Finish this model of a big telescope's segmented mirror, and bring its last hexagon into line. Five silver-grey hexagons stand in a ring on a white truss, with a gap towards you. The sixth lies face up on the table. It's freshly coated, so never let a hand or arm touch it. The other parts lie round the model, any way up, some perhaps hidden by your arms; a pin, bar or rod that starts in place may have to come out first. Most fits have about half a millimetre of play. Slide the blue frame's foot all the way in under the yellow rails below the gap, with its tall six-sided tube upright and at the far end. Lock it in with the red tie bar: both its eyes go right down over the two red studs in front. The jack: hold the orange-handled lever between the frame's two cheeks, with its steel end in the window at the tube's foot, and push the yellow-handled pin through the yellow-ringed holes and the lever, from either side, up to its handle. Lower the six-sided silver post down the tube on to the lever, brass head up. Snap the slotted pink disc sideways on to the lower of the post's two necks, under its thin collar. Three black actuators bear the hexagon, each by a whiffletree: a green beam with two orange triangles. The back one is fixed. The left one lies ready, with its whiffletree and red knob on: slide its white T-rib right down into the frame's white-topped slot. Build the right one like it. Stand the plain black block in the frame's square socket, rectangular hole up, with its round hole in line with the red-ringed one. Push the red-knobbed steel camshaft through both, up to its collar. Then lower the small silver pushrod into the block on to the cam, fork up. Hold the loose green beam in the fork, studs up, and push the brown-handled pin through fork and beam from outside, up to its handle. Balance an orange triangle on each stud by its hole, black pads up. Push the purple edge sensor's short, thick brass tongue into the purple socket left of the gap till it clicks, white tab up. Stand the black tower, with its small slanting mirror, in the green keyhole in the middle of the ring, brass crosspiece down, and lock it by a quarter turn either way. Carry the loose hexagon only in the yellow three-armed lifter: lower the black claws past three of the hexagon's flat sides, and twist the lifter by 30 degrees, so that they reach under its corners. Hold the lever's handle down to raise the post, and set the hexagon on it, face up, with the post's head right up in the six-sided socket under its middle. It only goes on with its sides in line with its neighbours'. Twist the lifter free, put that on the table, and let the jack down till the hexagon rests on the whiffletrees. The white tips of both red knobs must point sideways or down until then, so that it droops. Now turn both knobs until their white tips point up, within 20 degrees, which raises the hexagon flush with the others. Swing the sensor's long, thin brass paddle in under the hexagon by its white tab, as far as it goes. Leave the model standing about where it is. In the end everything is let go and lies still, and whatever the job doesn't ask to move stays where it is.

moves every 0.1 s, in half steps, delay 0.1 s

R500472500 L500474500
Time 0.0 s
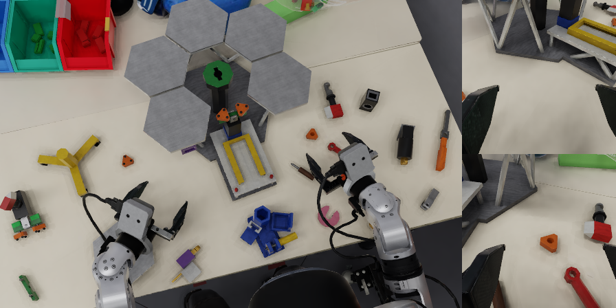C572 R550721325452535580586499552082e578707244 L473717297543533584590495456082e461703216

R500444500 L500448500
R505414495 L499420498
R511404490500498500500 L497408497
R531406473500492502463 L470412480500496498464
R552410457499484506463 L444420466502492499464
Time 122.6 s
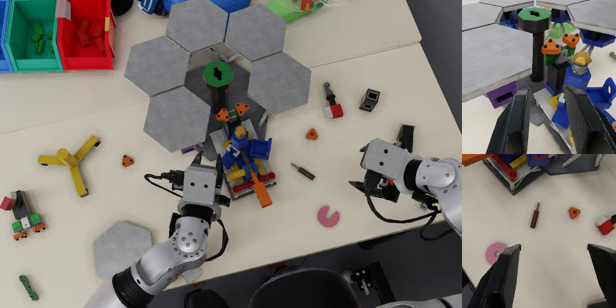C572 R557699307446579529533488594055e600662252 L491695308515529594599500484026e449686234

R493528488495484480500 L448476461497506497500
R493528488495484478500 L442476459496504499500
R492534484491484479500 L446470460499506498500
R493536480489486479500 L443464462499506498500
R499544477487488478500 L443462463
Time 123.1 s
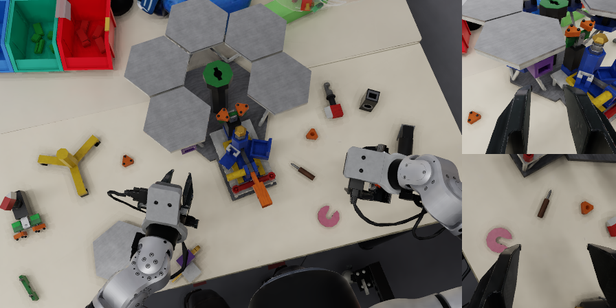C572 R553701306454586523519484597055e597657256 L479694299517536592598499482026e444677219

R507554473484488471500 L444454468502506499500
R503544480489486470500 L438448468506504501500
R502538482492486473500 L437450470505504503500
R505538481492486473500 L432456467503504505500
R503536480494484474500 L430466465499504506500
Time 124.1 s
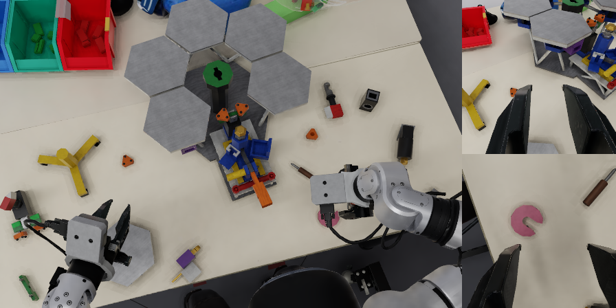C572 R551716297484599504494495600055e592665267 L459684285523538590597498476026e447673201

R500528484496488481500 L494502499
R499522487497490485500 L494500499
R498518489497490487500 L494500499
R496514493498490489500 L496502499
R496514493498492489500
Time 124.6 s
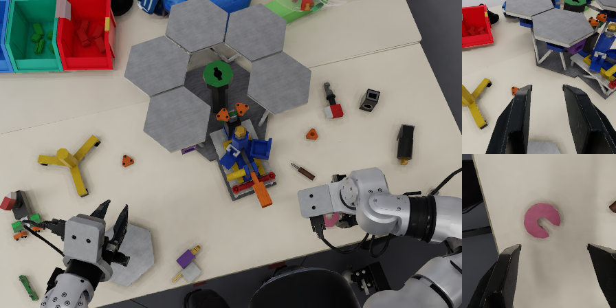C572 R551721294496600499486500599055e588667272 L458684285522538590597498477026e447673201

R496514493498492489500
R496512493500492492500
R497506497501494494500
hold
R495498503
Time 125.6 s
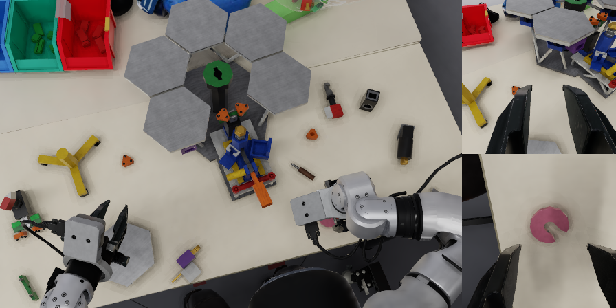C572 R550723293501600499481502598055e585669274 L458684285522539590597498477026e447673201

hold
R500518500
R502530499498498500500
R504536501
R501522502
R500518502
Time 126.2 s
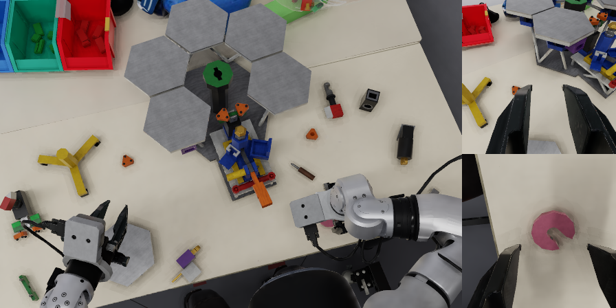C572 R551728293502600497481503598055e585671274 L458684285522539590597498477026e447673201

R502518500
R502520500
R502516500
R500516500
R500518500
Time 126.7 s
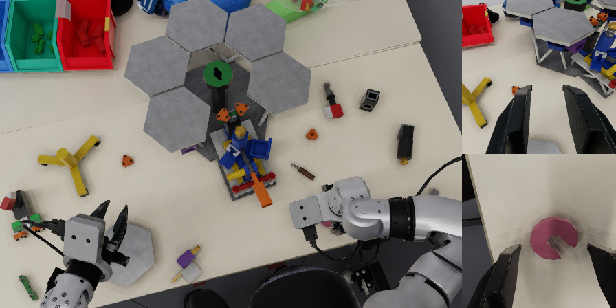C572 R551732293502600498481503598055e585673274 L458684285522539590597498477026e447673201

R500518500
R502512500500500502460
R502506500500500502460
R500502500500500500460
R500502500500500500460
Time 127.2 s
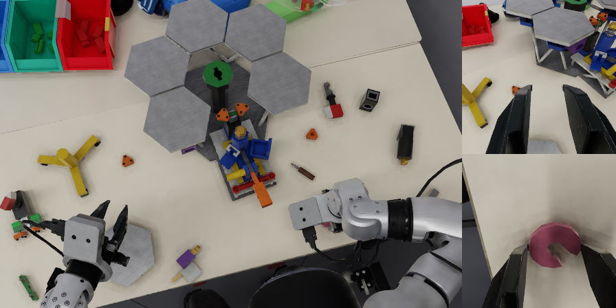C572 R551733293501600497480503598042e585674273 L458684285522539590597498477026e447673201

R502502500500500500460
hold
hold
hold
hold
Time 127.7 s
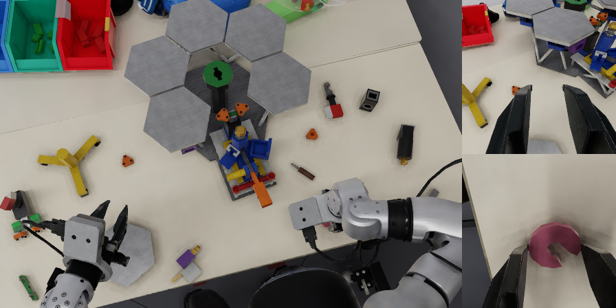C572 R551733293501600497480503598042e585673273 L458684285522539590597498477026e447673201

R498478500
R496454499500502502490
R481438493492506517490
R467438490487510530490
R455438491484510539490
R449436492484510541490
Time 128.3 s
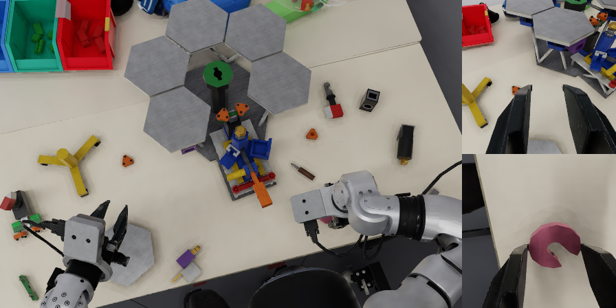C572 R547723292488599494484504599042e587671272 L458684285522539590597498477026e447673201

R448436494485510544490 L520502501505514503531
R450438496485512544490 L541504500511526507531
R450440496486512542490 L554506499517534508517
R449440498486512542490 L558506498517538508500
R450444496485510544490 L560506498517540508500
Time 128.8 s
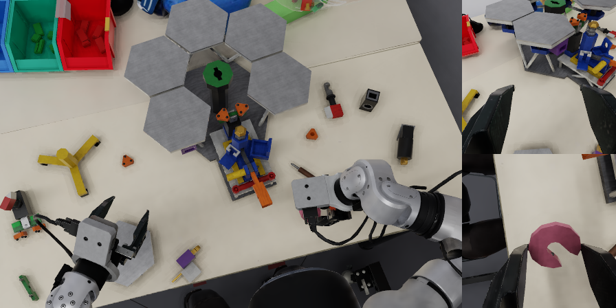C572 R535712291457589485490512599042e588672271 L466685285537533587592503460056e448675202

R453446497485512544490 L560506498517540508500
R451446496486512542490 L560508498517538508500
R451446496486512542490 L560508498517538508500
R454452495484512541490 L563508497517540508500
R456454495484512541490 L561510496517540508500
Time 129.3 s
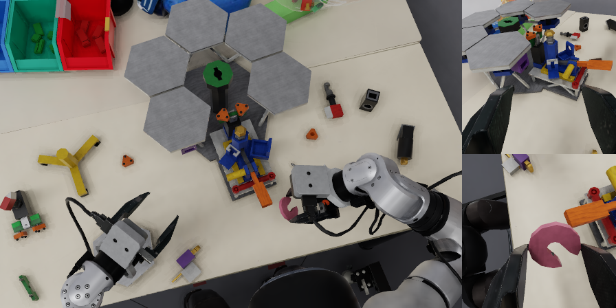C572 R524703289431570482494520598042e586679270 L479686284560525576575515436056e447678205

R456456495486510542490 L559512496515540508500
R456458495486510542490 L559512496515540508500
R458460496486510542490 L561512496515538508500
R458462494484510539490 L561514494515538508500
R474474496489506526490 L540512495507526504500
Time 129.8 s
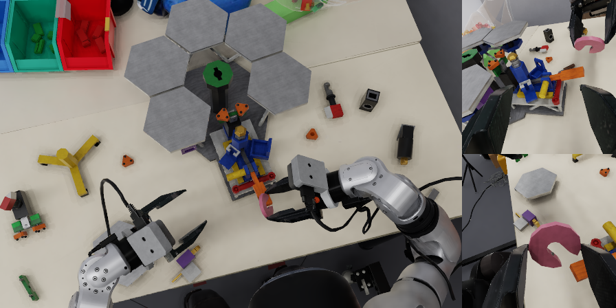C572 R512695289410540483496530595042e581690269 L493688284579521557551530419056e446681213

R477480494492504523490 L536512494507524504500
R477482494492504523490 L536508496507524504500
R473478491491504527490 L538504497509524504500
R483484494494502517490 L526504496505516503500
R492488492498498508490 L522504495504514501500
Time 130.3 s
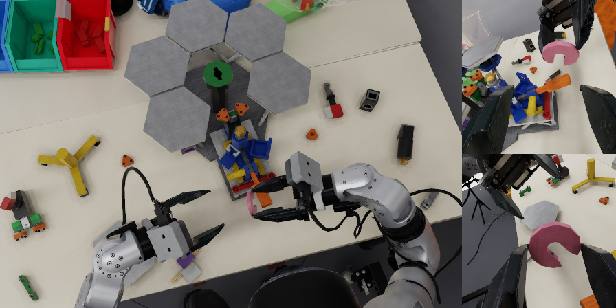C572 R507693289405527487496535594042e578695267 L499690283586522546537535414056e446684219

R496492491 L521500497506514501500
R496494491 L523498497506514501500
R498494491 L523500497506514501500
R498494491 L523500497506514501500
R498496491 L521500497506514501500
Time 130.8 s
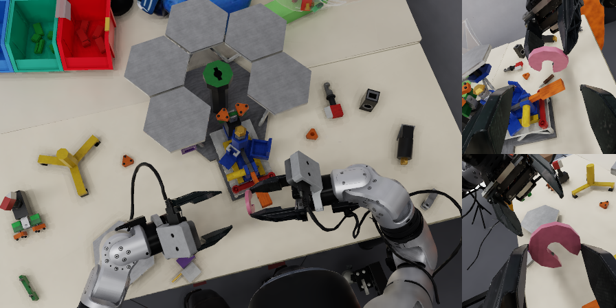C572 R507692288404526486495535594042e577696267 L502691283589522539529539413056e447686222

R499498494 L517498498506510501500
R499500496 L511496498504506501500
L509494498
L507494498
L507494498
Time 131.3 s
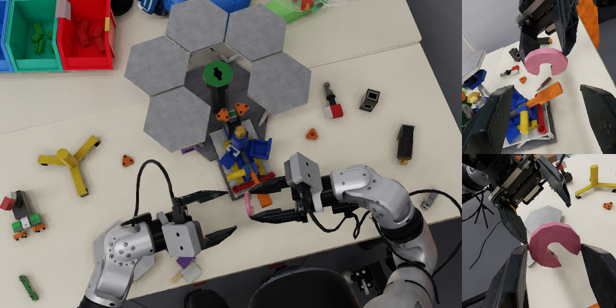C572 R507692288405526485494535594043e577696267 L504691283590522537526540412056e447687224

L507494498
L507494498
L504496499
L502498499
L502498500
hold
L513502505
L520506509
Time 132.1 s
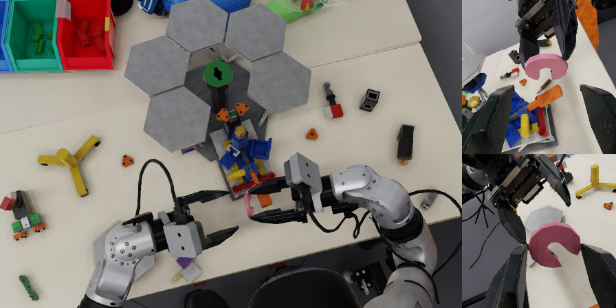C572 R507692288405526485494535594043e577696267 L505691283591521536526541412056e447687225

L524508510500502498500
L515508506
L513508505
L511506507
L515506508
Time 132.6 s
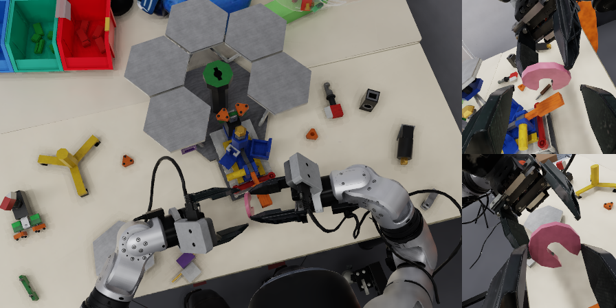C572 R507692288405526485494535594043e577696267 L509692284591520535525541412056e448689228

L515504506
L515504506
L513504505
L507504504500498500460
L503502503500498500460
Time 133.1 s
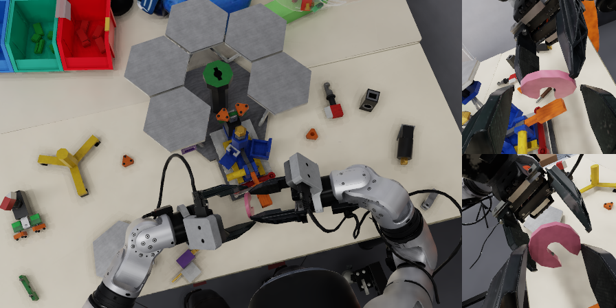C572 R507692288405526485494535594043e577696267 L512692286591520536525541412042e449690229

L500500500500500500460
L500500500500500500460
L500500500500500500460
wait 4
R500498500500500500514
R500498500500500500509
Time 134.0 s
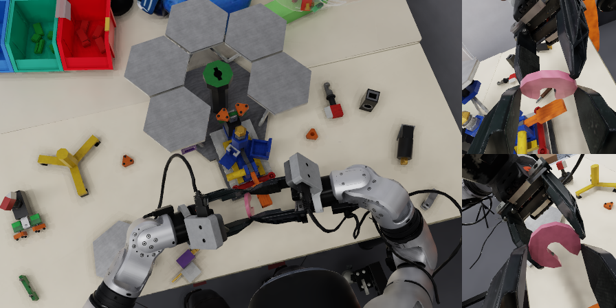C572 R507692288405526485494535594043e577696267 L512692286591521536525541412041e449690230

R500500500500500500507
hold
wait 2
R520494503
R540490506
R559488512502506499500
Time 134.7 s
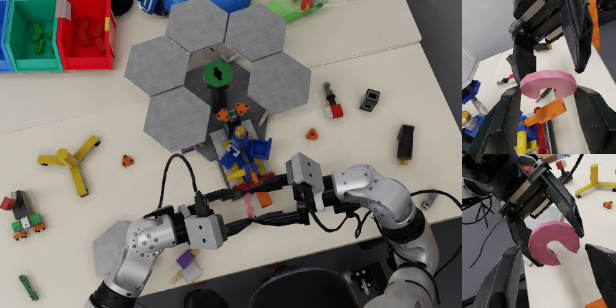C572 R510692288405527485495534594052e579695266 L512693286591521536525541412041e449690230

R562486517504512499500
R568486527507524496500
R570484534512532495500
R550488524509524496500
R551488527512526495500
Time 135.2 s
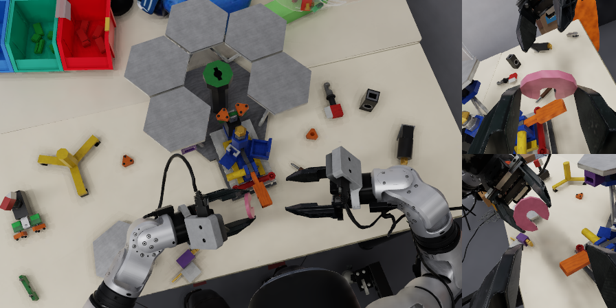C572 R526689294405531504513529595052e589691259 L512693286591521536525541412041e449690230

R560490531512530493500
R550494524508524492500
R553490529510526492500
R564492534513532491500
R551494529510526492500
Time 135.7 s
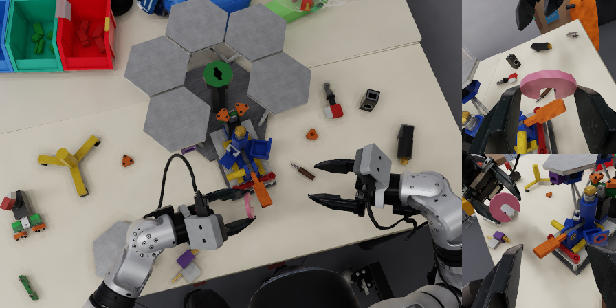C572 R538688300409535524533522592052e593689254 L512693286591521536525541412041e449690230

R555490530512528493500
R564490534513532491500
R555494530511526490500
R551490529510526492500
R553492529510526492500
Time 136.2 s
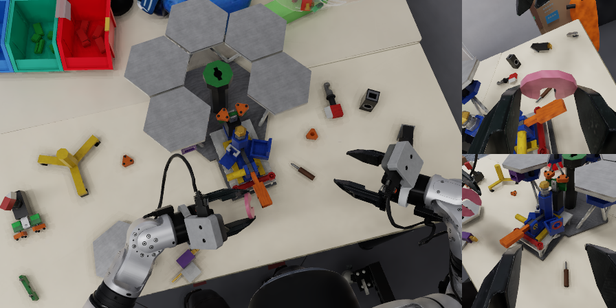C572 R548686305416536541548514587052e595688250 L512693286591521536525541412041e449690230

R557496528508528492500
R540496520506520493500
R533496518506516493500
R531498516503516495500
R533498516503516495500
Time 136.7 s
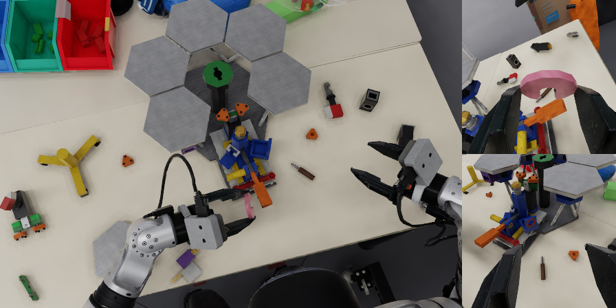C572 R557685309424537554561508579052e596688247 L512693286591521536525541412041e449690230

R530498513503514495500
R526500512503512495500
R524498512503512495500
R524498512503512495500
R526500512503512497500
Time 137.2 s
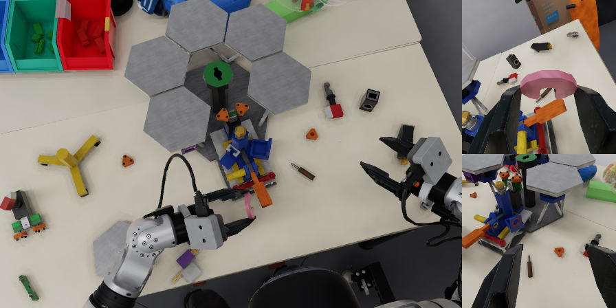C572 R560684311429537559565505575052e596688247 L512693286591521536525541412041e449690230

R522502510501510496500
R515500508500506498500
R509502504
R509502504
R508502502
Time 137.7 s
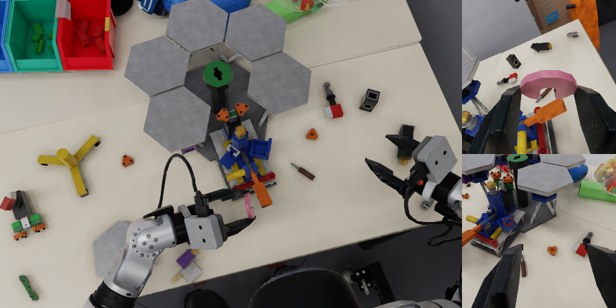C572 R562684311430537562568504574052e597688246 L512693286591521536525541412041e449690230

R508502502
R506500501
R504500501
hold
hold
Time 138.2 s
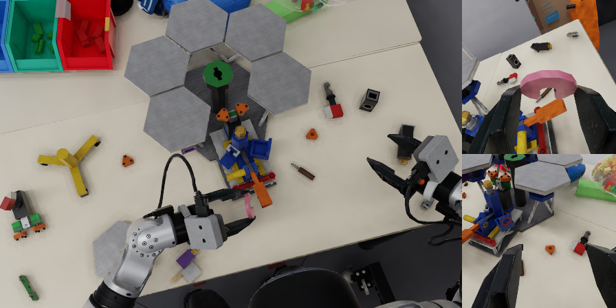C572 R563685312432538562569504573052e597687246 L512693286591521536525541412041e449690230

L501500502501500502490e501500504
L509500506509504506490e501498513
L516504510517510514490e504496526
L525508514526516521490e507494539
L531516516534522531490e509490549
